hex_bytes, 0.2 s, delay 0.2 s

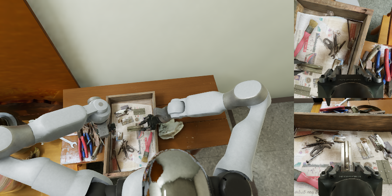R -41 1128 357, -66 75 -8, -12 1 99, 32. L -197 1033 281, 3 100 -8, -95 0 -32, 32. Camera 1182, 0 90 44, 100 0 0

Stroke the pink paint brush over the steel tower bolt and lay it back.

7E280983F800800800FFF7F98227F2800800800AC9
